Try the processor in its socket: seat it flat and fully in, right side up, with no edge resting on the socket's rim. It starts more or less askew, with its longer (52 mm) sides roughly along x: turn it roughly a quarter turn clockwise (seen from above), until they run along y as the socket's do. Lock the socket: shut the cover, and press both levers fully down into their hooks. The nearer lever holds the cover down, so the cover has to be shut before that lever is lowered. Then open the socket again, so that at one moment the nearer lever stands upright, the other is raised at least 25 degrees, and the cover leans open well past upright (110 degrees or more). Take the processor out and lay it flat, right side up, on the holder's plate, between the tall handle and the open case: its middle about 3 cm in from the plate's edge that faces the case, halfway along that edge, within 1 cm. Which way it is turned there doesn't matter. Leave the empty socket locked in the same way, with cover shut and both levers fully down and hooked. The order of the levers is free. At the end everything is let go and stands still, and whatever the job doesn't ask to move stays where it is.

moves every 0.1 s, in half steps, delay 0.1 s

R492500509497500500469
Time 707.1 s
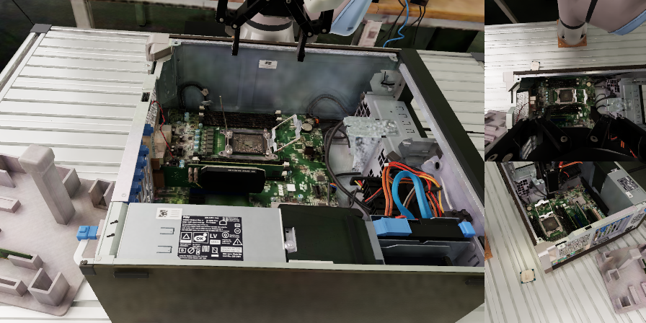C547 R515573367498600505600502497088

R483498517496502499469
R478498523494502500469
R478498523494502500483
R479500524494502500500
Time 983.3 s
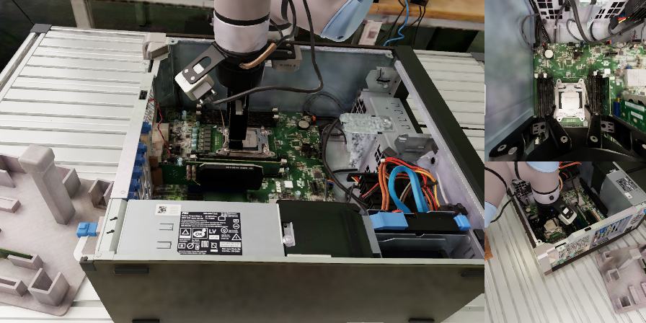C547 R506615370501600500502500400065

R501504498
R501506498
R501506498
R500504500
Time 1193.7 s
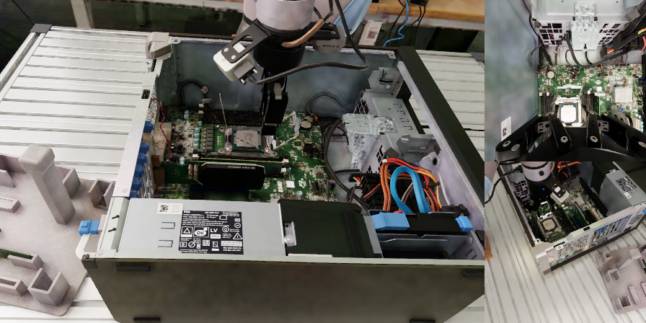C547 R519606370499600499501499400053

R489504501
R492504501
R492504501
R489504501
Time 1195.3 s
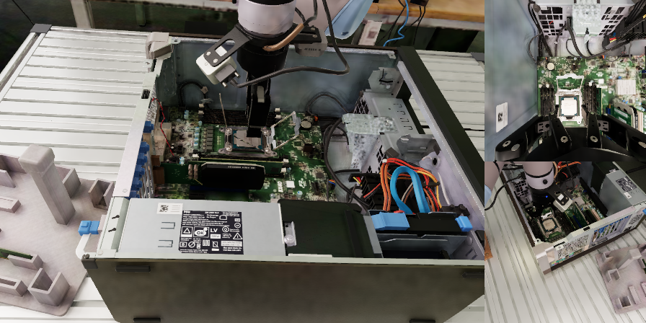C547 R513608370500600499501499400053

R494502500
R494502500
R494502500
hold
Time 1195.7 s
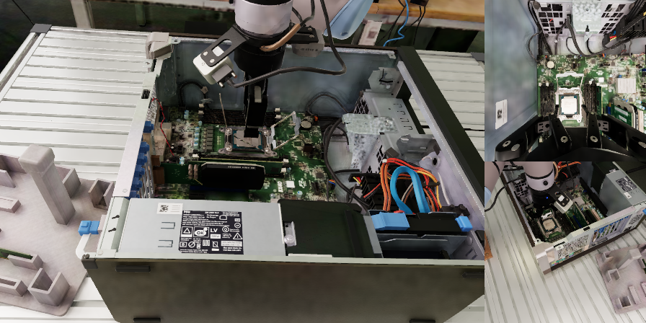C547 R512608370499600499501499400053

hold
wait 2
R500508500
R500514500
R500518500
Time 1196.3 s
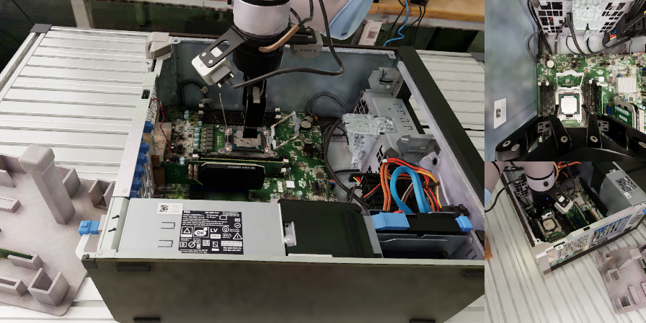C547 R512609370500600499501499400053

R500516500
R500510500
R500510500503500500500
R500510500
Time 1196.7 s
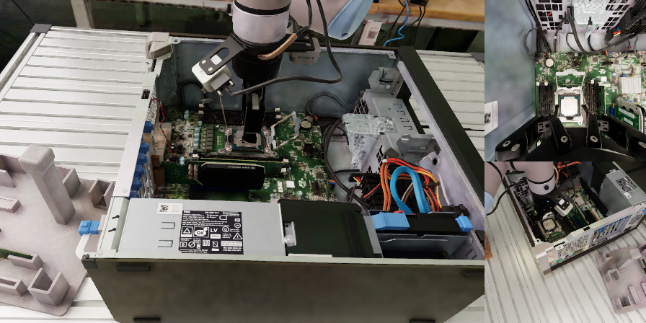C547 R512611370500600499501499400053

R500512500
R498508499
R500510500
R500508500
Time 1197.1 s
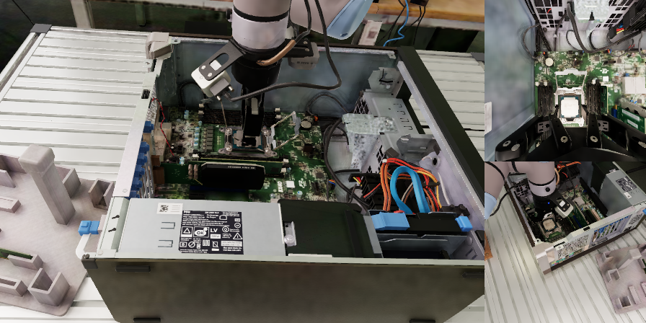C547 R512613370500600500501500400053

R500508500
R500504500
R500506500
R500506500
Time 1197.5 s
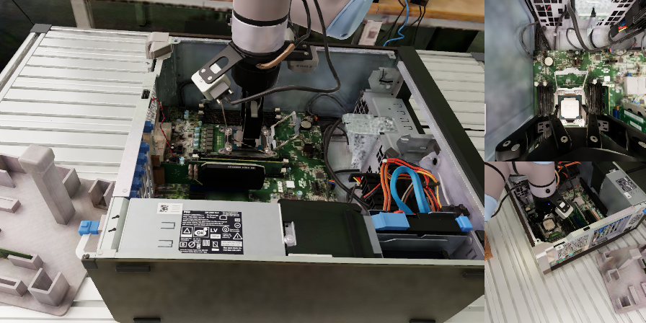C547 R512614370500600500501500400053

R500506500
R500504500
R501504498
R501504498
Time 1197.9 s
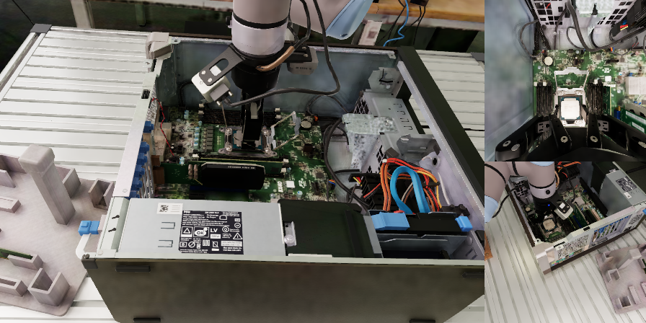C547 R512615370500600500501500400053

R501506498
R500506500
R500506500
R500504500
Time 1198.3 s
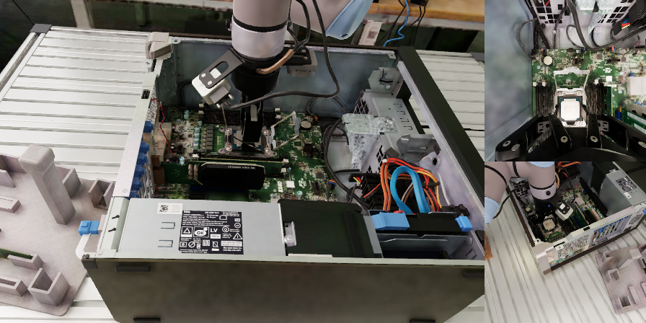C547 R512616370500600501501501400053

R500504500
R500504500
hold
hold
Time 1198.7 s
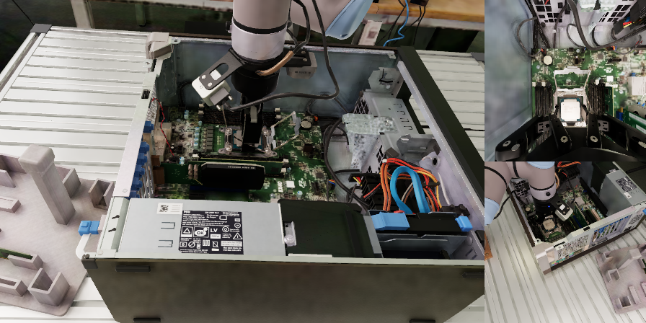C547 R512617370500600500501500400053

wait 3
R500500497
R500500497500498500486
R500498497500498500486
R500498497500498500486
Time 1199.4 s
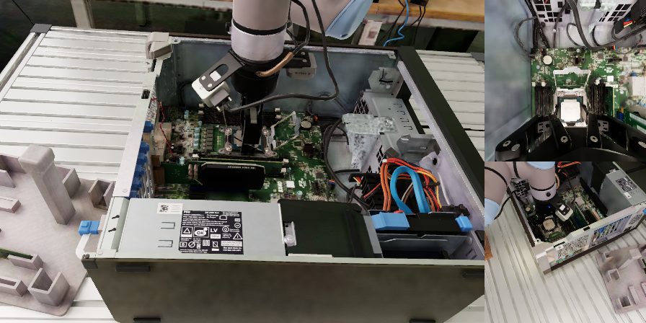C547 R512617370500600501501501400049

R500498500500500500494
R500498500500500500495
R500498500500500500494
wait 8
R500496500
R500490500
R500480500
R500472500
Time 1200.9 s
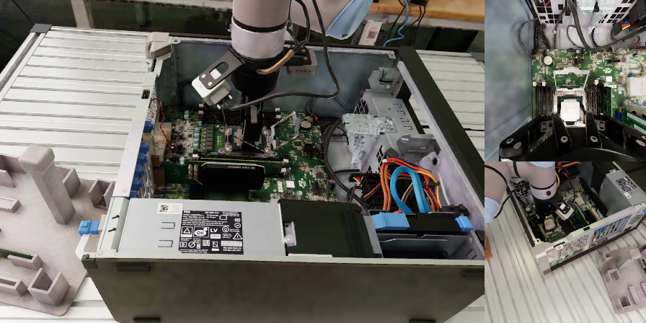C547 R512616370500600501502501400044

R500476500
R500476500
R500474500
R500472500
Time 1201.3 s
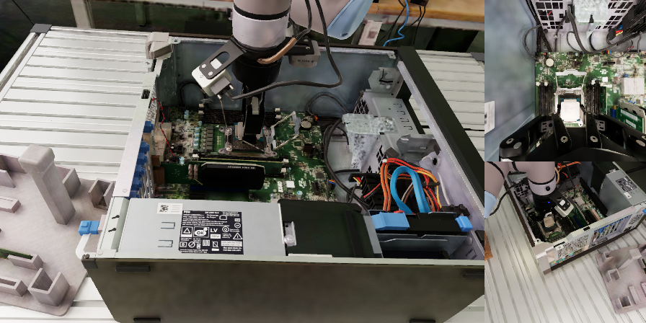C547 R512612370500600501502501400044

R500484500
R500496500
hold
hold
